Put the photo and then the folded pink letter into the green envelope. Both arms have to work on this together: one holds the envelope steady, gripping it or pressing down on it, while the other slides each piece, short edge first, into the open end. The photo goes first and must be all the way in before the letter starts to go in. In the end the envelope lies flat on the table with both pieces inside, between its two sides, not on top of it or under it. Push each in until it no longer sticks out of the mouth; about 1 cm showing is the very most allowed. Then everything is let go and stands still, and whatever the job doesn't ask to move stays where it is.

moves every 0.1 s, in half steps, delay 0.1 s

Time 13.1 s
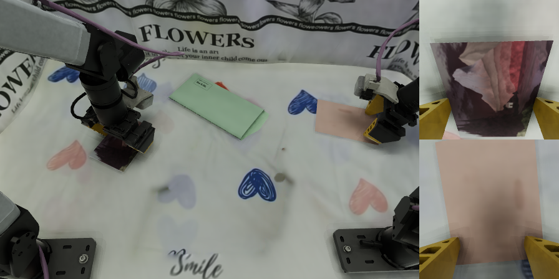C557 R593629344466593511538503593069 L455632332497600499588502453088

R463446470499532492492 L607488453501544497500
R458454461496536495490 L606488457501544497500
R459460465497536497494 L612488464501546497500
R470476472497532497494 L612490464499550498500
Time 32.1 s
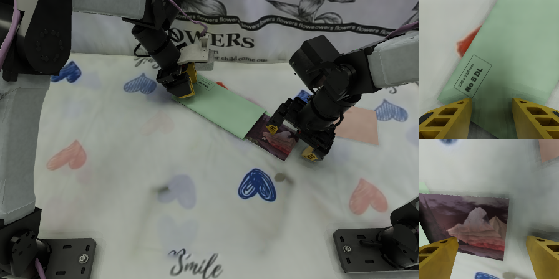C557 R544629331480597511579522443074 L491629372549587497491501400043

R439494551506502504500 L491520492496498508500
R438494554508502506500 L491518492496498508500
R439494551506502504500 L491520492496498508500
R442494548506502504500 L491520492496500508500
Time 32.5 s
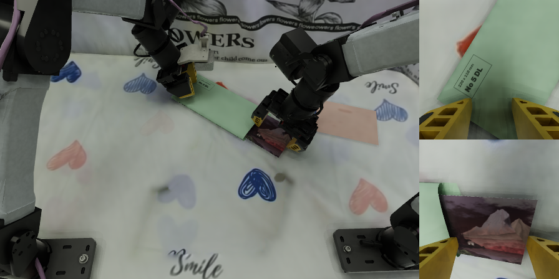C557 R536629337480597511579523444075 L491629372549587497491501400043

R443494546 L491518492496500508500
R448494542 L491518492496498508500
R452494539 L491520492496498508500
R450492541 L491520492496498508500
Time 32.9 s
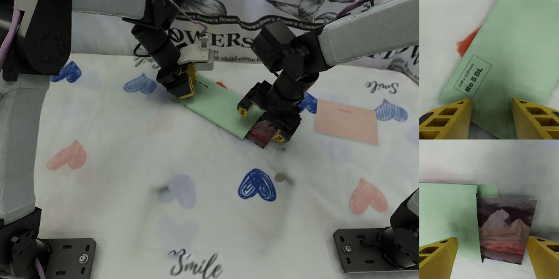C557 R529629342480597511579523443075 L491629372549587497491501400043

R447492543508502504500 L491520492496498508500
R447492543508502506500 L491520492496498508500
R452492539508500506500 L491520492496500508500
R461494534506500506500 L491520492496498508500
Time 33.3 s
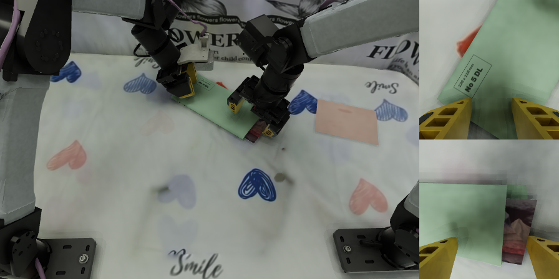C557 R524629346481598511579522443075 L491629372549587497491501400043

R469496527506500504500 L491520492496498508500
R475496521 L491520492496500508500
R480496515 L491520492496500508500
R483498514 L491520492496498508500
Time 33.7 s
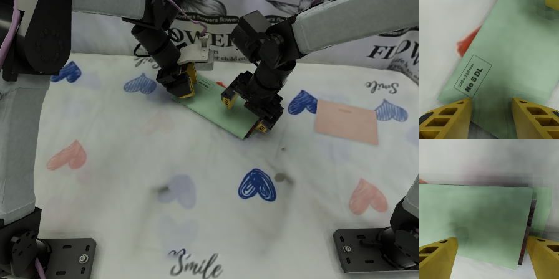C557 R521629349480597512579524443075 L491629372549587497491501400043

R487498511 L491520492496498508500
R487498511 L491520492496498508500
R487498511 L491520492496500508500
R487498511 L491520492496500508500
R489498510 L491520492496498508500
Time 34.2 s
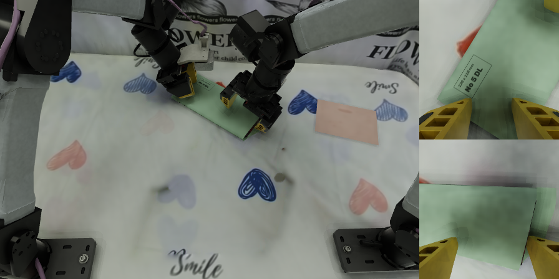C557 R520629349479597513579524443075 L491629372549587497491501400043

R494498506 L491520492496498508500
R497498503 L491520492496498508500
R497498503 L491520492496498508500
L491518492496500508500
L491520492496500508500
L491520492496498508500
L491520492496498508500
L491520492496498508500
L491518492496498508500
L491520492496500508500
L491520492496498508500
L491520492496498508500
L491520492496498508500
L491520492496498508500
R511498494 L491520492496500508500
R522496484 L491520492496498508500
R534494476 L491518492496498508500
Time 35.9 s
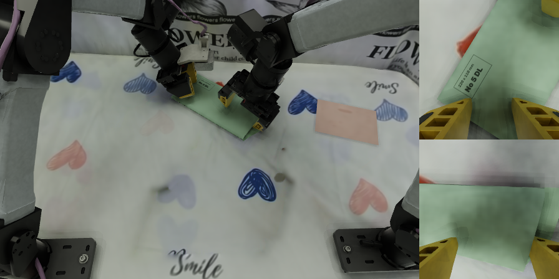C557 R519629350479597513579525443075 L491629372549587497491501400043

R546490468 L491520492496498508500
R547476464 L491520492496498508500
R546460466 L491520492496498508500
R538440473 L489518493496498508500
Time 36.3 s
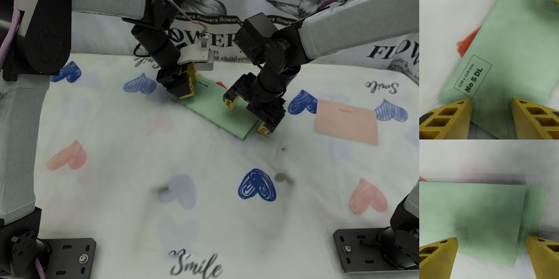C557 R522628348478596515578527444075 L491629372549587497491501400043

R535432472495500497500 L491520492496500508500
R552450473494484494500 L491520492496500508500
R565468479495466491500 L491520492496498508500
R596484477497438490500 L491520492496498508500
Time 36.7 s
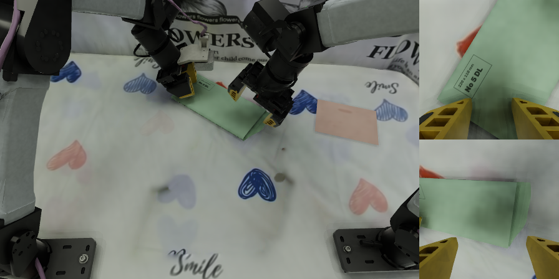C557 R525620347477596517580529447075 L491629372549587497491501400043

R613490474499416490500 L491520492496498508500
R626492468504398492494 L491518492496498508500
R626492461507388496494 L491520492496500508500
R621494457511380501495 L491520492496500508500
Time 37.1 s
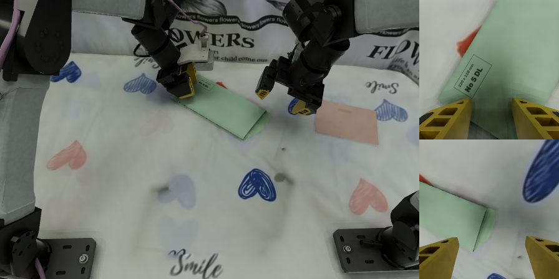C557 R542618350476596513594526476071 L491629372549587497491501400043

R618494455514378504500 L489518493496498508500
R615494454520378508500 L491520492496498508500
R611492454523378513500 L491518492496498508500
R607496453528378516494 L489520493496498508500
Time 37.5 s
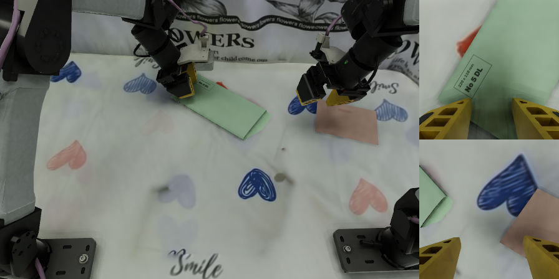C557 R563618350472596509593525527068 L491629372549587497491501400043

R602500452533380519494 L491520492496498508500
R597512456540382521494 L491520492496498508500
R593522462545384521500 L491520492496498508500
R574522468545396521500 L491518492496498508500
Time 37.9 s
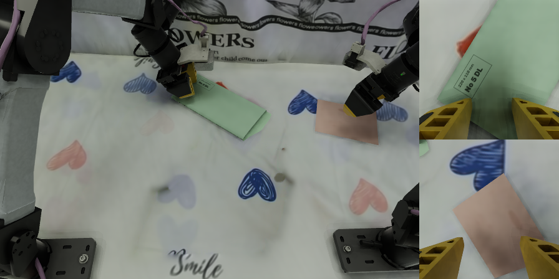C557 R584621349464593509567519571061 L491629372549587497491501400043

R552520473542408520500 L491520492496498508500
R525510473533428519500 L491518492496498508500
R507502475527446519500 L491520492496498508500
R491492473514466518500 L491520492496498508500
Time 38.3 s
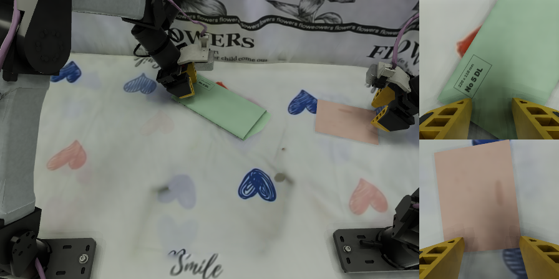C557 R597626348457590512533504594060 L491629372549587497491501400043

R483488474506480517500 L491520492496498508500
R479486475499490515500 L491520492496498508500
R476488472495496516500 L491520492496498508500
R476488472493498517500 L491520492496498508500
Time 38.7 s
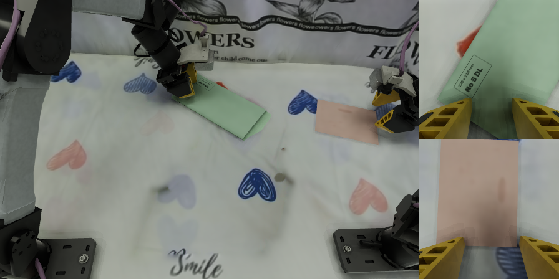C557 R598626348456589513522496598060 L491629372549587497491501400043

R476488472493500517500 L491520492496498508500
R478490471490500516500 L491520492496498508500
R483492474491502511500 L491518492496498508500
R486496477492502507500 L491520492496498508500
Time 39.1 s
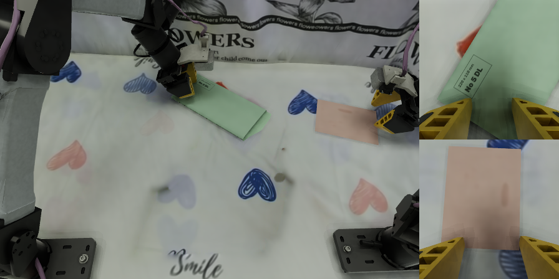C557 R597625347452587513521498598060 L491629372549587497491501400043

R491498484493500504500 L491520492496498508500
R495498491 L491520492496498508500
R499498496 L491520492496498508500
L491520492496498508500
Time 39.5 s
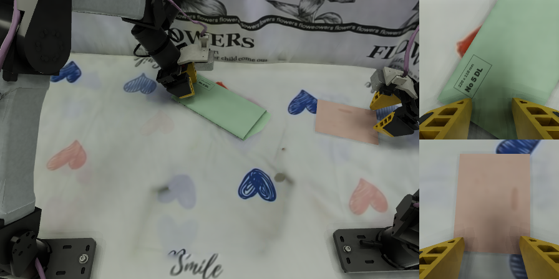C557 R595625345449585509521502598060 L491629372549587497491501400043

R503498503 L491520492496498508500
R503500503 L489520493496498508500
R503500503 L489520493496498508500
R503500503 L491520492496498508500
R503500503 L491520492496498508500
L491520492496498508500
L489520493496498508500
R503498503 L489520493496498508500
R503500503 L491520492496498508500
L491520492496498508500
L491520492496498508500
L491520492496498508500
R505512503 L491520492496498508500
R508524504 L489520493496498508500
R507532502 L489520493496498508500
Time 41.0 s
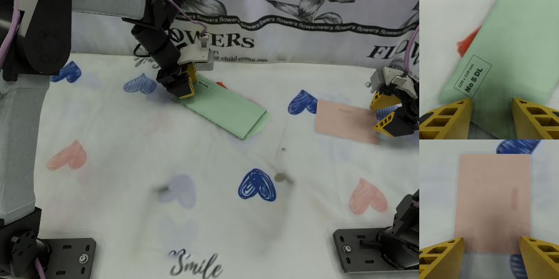C557 R595625345449585510521501598060 L491629372549587497491501400043

R505542496 L491520492496498508500
R501546491 L491520492496498508500
R498544488 L491520492496498508500
R497534490 L491520492496498508500
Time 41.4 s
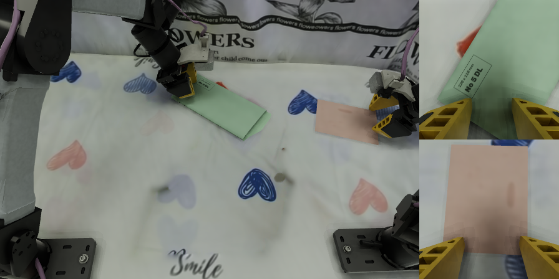C557 R596628346450586512521499598060 L491629372549587497491501400043

R497526490 L491520492496498508500
R496522489 L489520493496498508500
R496520487494502502500 L491518492496498508500
R489520478492502502500 L491518492496498508500
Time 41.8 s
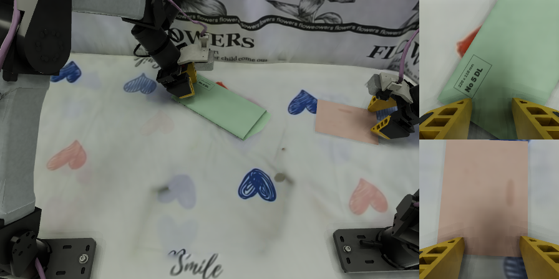C557 R596630347450586512521498598060 L491629372549587497491501400043

R483520472492504502500 L491520492496498508500
R474516464494506502500 L491520492496498508500
R467514456496508499500 L491520492496498508500
R464514453495510497500 L491520492496498508500
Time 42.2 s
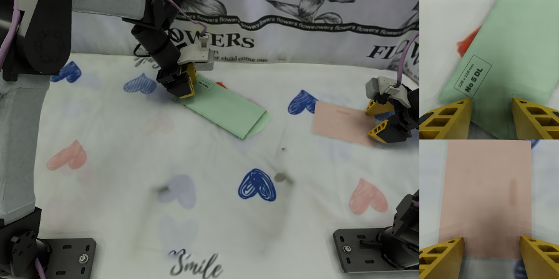C557 R594630344449585513523499597060 L491629372549587497491501400043

R465514457495512497500 L491520492496498508500
R466514461495512497500 L489520493496498508500
R464514459495512497500 L491520492496498508500
R463514457495514497500 L491520492496498508500
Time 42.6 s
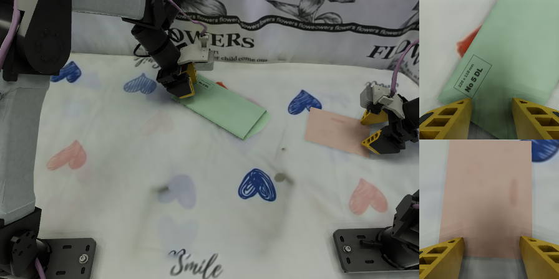C557 R588631337449585516528499596060 L491629372549587497491501400043

R462514455495514497500 L491520492496498508500
R462514455495514497500 L489520493496498508500
R464514455494514496500 L489520493496498508500
R464514455494516496500 L491520492496498508500
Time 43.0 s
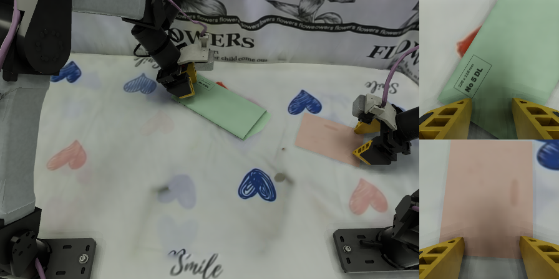C557 R582631331450584519534499594060 L491629372549587497491501400043

R465514457494516496500 L491520492496498508500
R467514458492516496500 L489520493496498508500
R470514459492516496500 L491518492496498508500
R471514461493516498500 L491520492496498508500
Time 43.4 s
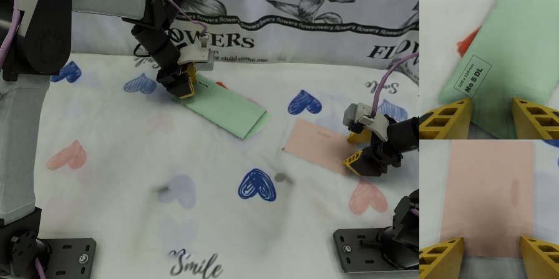C557 R576631325451584522540499592060 L491629372549587497491501400043

R471514461493516498500 L489520493496498508500
R469514464493516498500 L489520493496498508500
R470514466491516497500 L491520492496498508500
R469514470491516497500 L491520492496498508500
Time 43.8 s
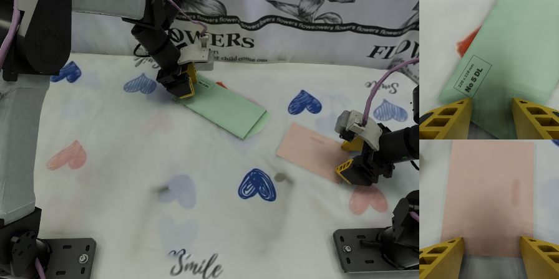C557 R570630320452584526545498589060 L491629372549587497491501400043

R470514474491518497500 L489520493496498508500
R466512486492520496500 L489520493496498508500
R461508498492520496500 L491520492496498508500
R466508511493518498500 L491520492496498508500
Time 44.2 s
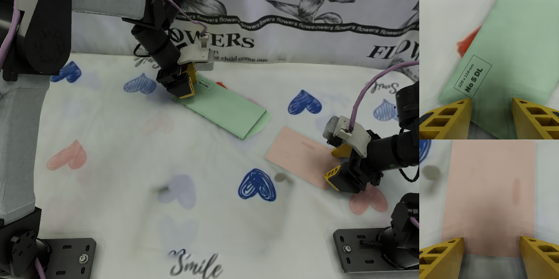C557 R564631317453585525547500588060 L491629372549587497491501400043

R475508521495518497500 L489520493496498508500
R484508522497518499500 L489518493496498508500
R489508518497514497500 L489520493496498508500
R497508511497512497500 L489520493496498508500
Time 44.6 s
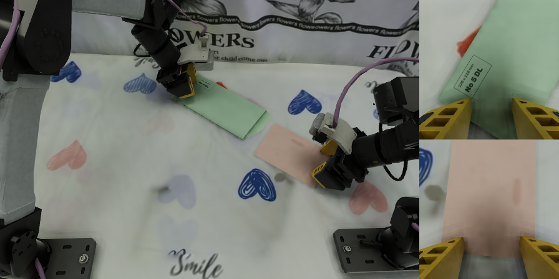C557 R558631319454585526550501586060 L491629372549587497491501400043

R502508508497510497500 L489518493496498508500
R505508503497508497500 L491520492496498508500
R506508500498506494500 L491520492496498508500
R506508500498506494500 L489520493496498508500
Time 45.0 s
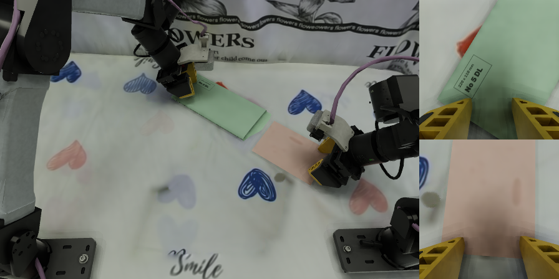C557 R558631320454585527552501585060 L491629372549587497491501400043

R506508500498504494500 L489520493496498508500
R506508500497504497500 L491520492496498508500
R506508498 L489520493496498508500
R506508498 L489520493496498508500
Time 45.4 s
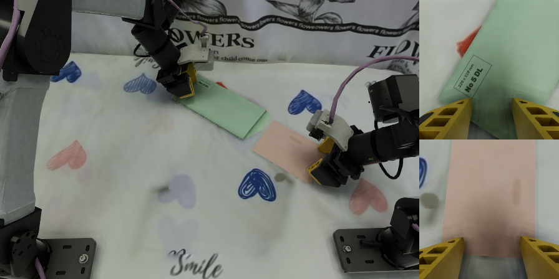C557 R558631320455585527553501585060 L491629372549587497491501400043

R505508496 L491520492496498508500
R504508494 L491518492496498508500
R504508494 L489520493496498508500
R504508494 L489520493496498508500
R506508498 L489518493496498508500
R505508503 L489520493496498508500
R504506511 L489520493496498508500
